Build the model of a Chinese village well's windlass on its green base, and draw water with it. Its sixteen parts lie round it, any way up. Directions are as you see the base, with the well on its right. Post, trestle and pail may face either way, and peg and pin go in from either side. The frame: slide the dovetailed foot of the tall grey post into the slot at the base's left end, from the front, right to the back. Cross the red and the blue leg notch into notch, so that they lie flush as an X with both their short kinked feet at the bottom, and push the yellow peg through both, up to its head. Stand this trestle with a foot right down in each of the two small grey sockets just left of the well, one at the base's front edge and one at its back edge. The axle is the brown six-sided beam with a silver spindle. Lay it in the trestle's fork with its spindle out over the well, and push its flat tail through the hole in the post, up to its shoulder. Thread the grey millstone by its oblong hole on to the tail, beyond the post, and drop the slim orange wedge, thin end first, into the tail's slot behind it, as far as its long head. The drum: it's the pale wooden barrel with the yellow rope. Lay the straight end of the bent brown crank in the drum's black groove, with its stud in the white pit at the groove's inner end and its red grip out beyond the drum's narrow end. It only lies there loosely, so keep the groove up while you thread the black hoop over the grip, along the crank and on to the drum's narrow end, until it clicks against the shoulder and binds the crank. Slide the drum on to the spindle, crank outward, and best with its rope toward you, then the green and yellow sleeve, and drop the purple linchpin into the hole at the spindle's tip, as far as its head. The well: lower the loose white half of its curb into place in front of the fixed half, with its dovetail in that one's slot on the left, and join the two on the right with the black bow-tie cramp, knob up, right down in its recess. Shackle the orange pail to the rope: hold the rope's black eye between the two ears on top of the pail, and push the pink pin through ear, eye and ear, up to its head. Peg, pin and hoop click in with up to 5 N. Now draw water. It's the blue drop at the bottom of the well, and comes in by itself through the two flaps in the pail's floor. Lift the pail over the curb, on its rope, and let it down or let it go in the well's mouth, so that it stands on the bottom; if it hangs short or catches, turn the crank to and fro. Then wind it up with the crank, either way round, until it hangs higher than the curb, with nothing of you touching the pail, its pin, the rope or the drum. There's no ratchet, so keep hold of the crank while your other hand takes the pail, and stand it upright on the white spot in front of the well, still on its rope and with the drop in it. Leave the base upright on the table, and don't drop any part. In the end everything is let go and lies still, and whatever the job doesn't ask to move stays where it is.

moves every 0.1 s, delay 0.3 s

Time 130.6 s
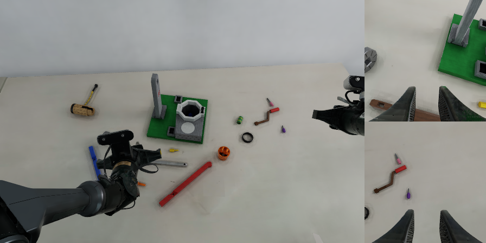C556 R596625342512574567598500482028 L462654333491561579598492517025

L469515463494490502500
L470515467494491502500
L473515472495492502500
L477514477496493502500
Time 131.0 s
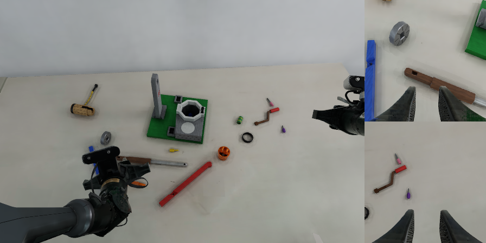C556 R596625342512574567598500482028 L453658321482566573596495529025

L481513481497494501500
L483512483497494501500
L487510486497496501500
L489511489497497502500
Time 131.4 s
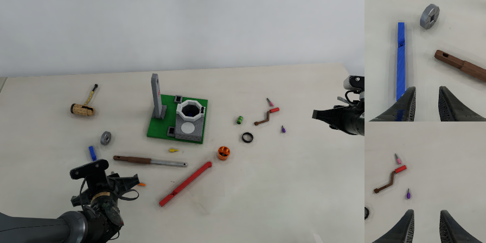C556 R596625342512574567598500482028 L447661315476568569594498535025

L490512491497497502500
L490513491497497502500
L491512492497498501500
L491512493497499501500
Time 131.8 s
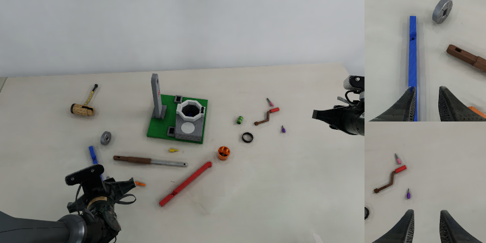C556 R596625342512574567598500482028 L444663313473569567592498539025

L492512493497499502500
L493510493497499502500
L493508493497499501500
L494506494
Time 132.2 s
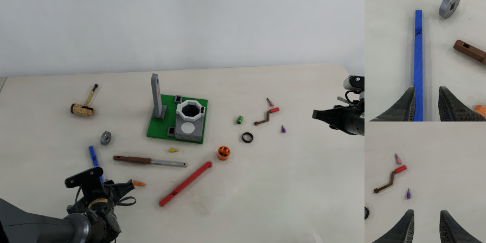C556 R596625342512574567598500482028 L443666312471569566591499541025

L495505494
L495505493
L495506493
L496505494
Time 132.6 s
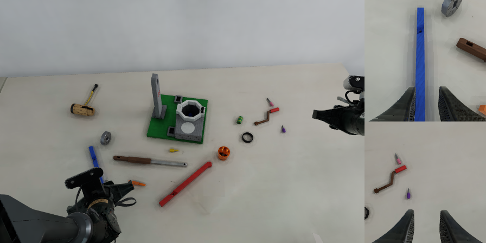C556 R596625342512574567598500482028 L442667312471570566591500541025

L498503496
L500502498
hold
hold
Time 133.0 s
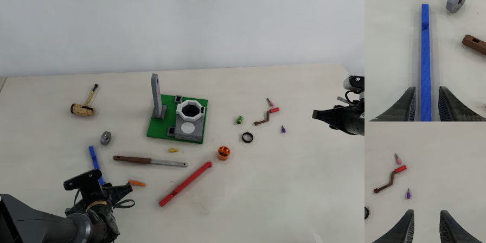C556 R596625342512574567598500482028 L441668310470570564591501542025

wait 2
L499505504
L498510507501499500500
L498513509
L498511511
L498508512
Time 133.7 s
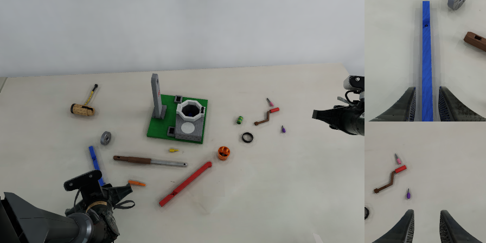C556 R596625342512574567598500482028 L441670310469571563591502542025

L500503511
L501502511
L501501512
L500501513503499499500
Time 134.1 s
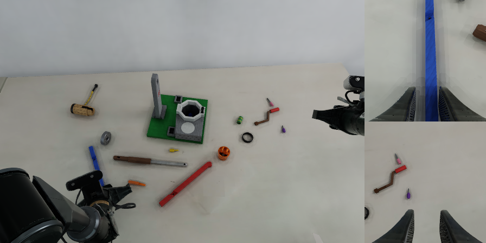C556 R597625342512574567598500482028 L439674311469572562591503542025

L501501514503500499500
L501500513503500499500
L502499510503500499500
L503497509503500499500
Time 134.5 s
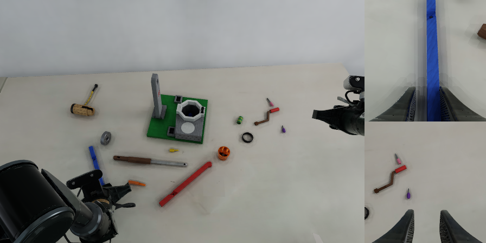C556 R597625342512574567598500482028 L438676313469572562591503542025

L503496508503500499500
L503497507503500499500
L503497507503500499500
L502497506
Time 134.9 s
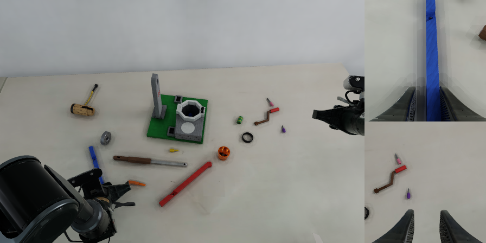C556 R597625342512574567598500482028 L438677314469572562591503542025

L501497504
L501498502
hold
hold
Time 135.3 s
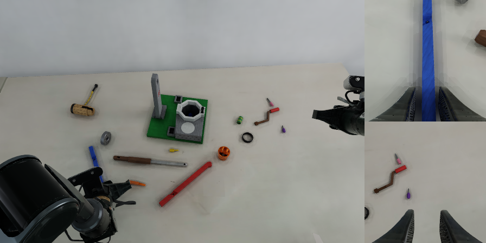C556 R597625342512574567598500482028 L439676315470571563591501542025

hold
L500500500500500501475
L500500500500500501475
L500500500500500500489
L499500499500499500489
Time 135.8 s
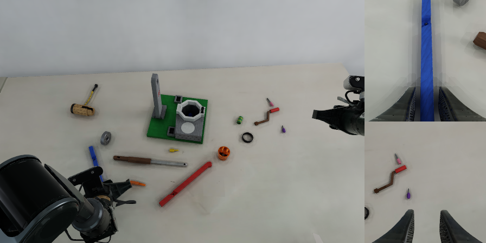C556 R597625342512574567598500482028 L439676316470571564591501542011

L499500499500499500489
hold
hold
hold
hold
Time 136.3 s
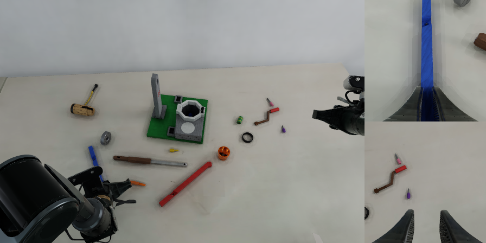C556 R597625342512574567598500482028 L439676316469571564590501543011

R492501501499500504500 L500491501
R484502503498499508500 L499483502501499500490
R475502504497499512500 L503471502502498498490
R470502505497500514500 L507463501503498495490
R473502504497500512500 L508468500503498495490
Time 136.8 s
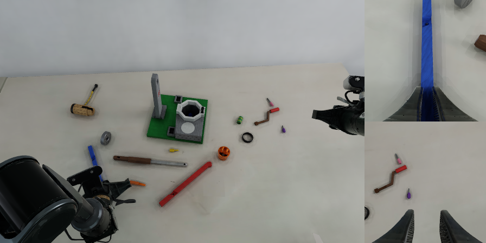C556 R596625342511574567598501482028 L438675316469570564590501543011

R468502504496500515500 L515471498504498490490
R461501504495499518500 L522472498506498484490
R468501504495499515500 L520479498505499486490
R465500502494499516500 L521483499506498485490
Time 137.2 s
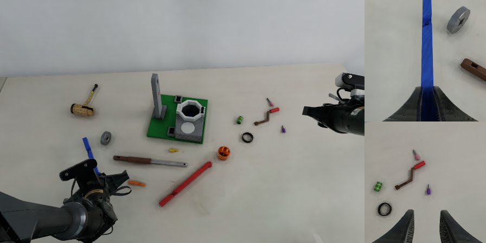C556 R586626343500576565597514483028 L440662317469568567588495546012

R461499502494499518500 L522484499507497483490
R464499501494499516500 L520486500506497484490
R461497500494498516500 L521486500506497483490
R458495499493497517500 L522486500507497482490
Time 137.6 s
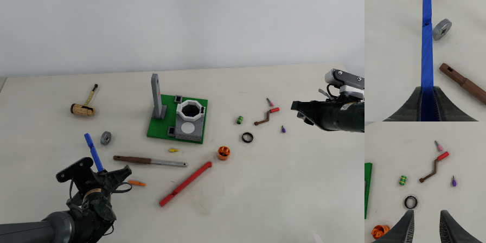C556 R575625343486579560594530483028 L446656316478566571585478548012

R462496499493498516500 L521488499506497483490
R461494497493497516500 L521487500506497483490
R458493496492497517500 L523484502507497483490
R461493496493496515500 L521484502507498484490
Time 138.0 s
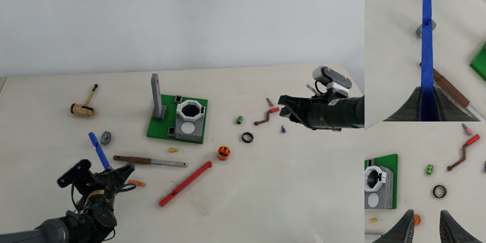C556 R564624342474579556589542482028 L450653316484565575578462549012

R460491495492496516500 L522483503507498483490
R458490493492496517500 L523481503507498482490
R461490493492496515500 L522482503507498484490
R460488491492495515500 L523481503507498483490
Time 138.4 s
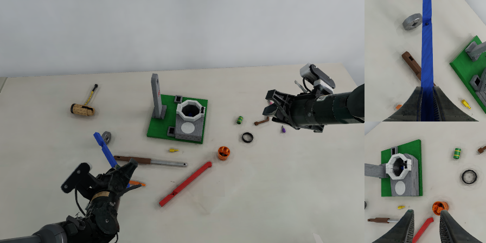C556 R551622340458577548581556482028 L457649316492561579567445550012

R458486490491494516500 L524480504507497482490
R462487490492495515500 L522481504506498484490
R461486489491494515500 L523480504506498484490
R459485488491494515500 L524479504507498483490
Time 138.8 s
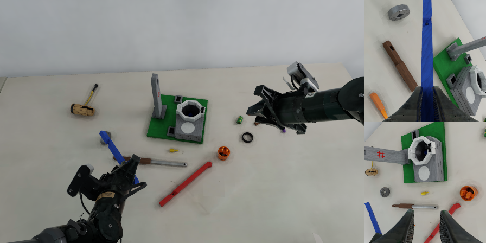C556 R541619338446573542574565480028 L462645317498557582555432549012

R461485489491494514500 L523480504506498484490
R460485488491493515500 L524479505506498483490
R458485487491493515500 L525479505506498484490
R460486487492493514500 L523481505506499485490
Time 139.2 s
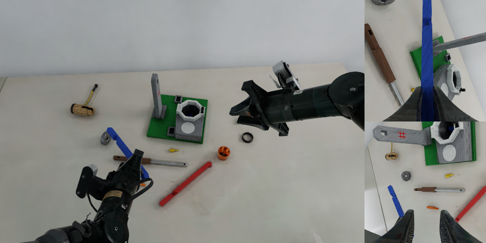C556 R529615334434568533564573478028 L469640318504551586540421546012

R460493492493494511500 L526479504506499483490
R460499496494496509500 L529476504506499480490
R465506501496497506500 L533473503506499477490
R471509505498499504500 L534472502506499476490
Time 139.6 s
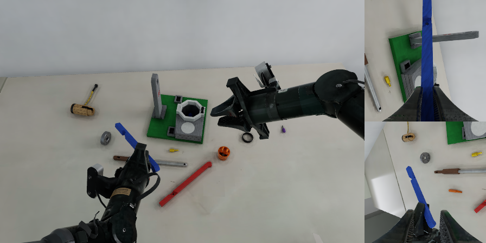C556 R517611330424560523555580475028 L475634320509544589523412542012

R482505506 L533472500506499476490
R490501504 L532472499506500475490
R495498503 L531472497505500475490
R496497502 L529473497505501477490
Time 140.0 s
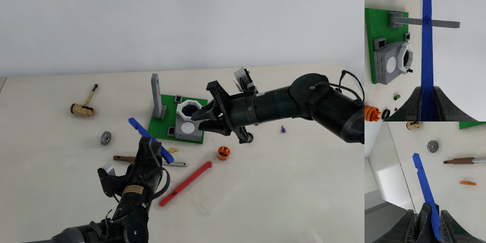C556 R507614329420557518552581473028 L485626321516535592498407536012

R496498501 L523480497504502484490
R496498501 L519483497503502487490
R497498501 L517485497502502488490
R498499501 L516486497502502489490
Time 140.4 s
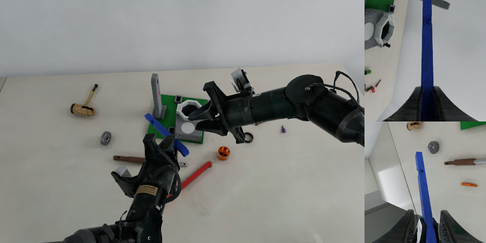C556 R506614330420557518552581473028 L493618321522524594473408530012

L514487497502502490490
L512490497502502493490
L511490497502502494490
L511491497502502494490
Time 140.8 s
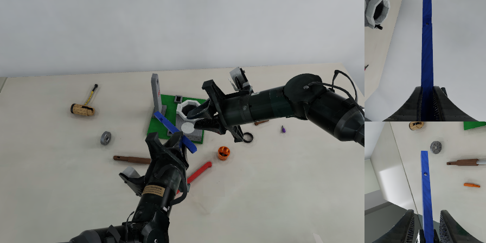C556 R505614330419556518551582474028 L498614321525519595460413528012

L511490497502502494490
L511490497502502494490
L509492498502502495490
L507494499502502497490
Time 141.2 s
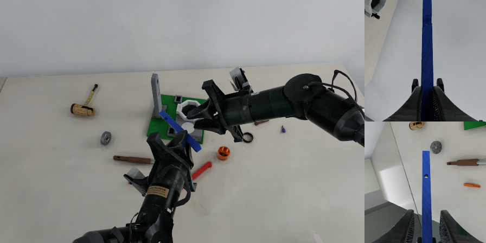C556 R505614330419556518551582474028 L500613320526517595455415528012

L506496499502502499490
L505497499
L505497499
L505496499
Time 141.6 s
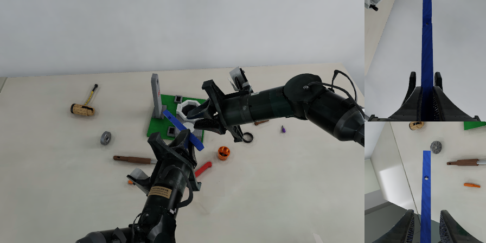C556 R505614330419556518551582474028 L501611320527515595451417527012

L504497499
L503498499
hold
hold
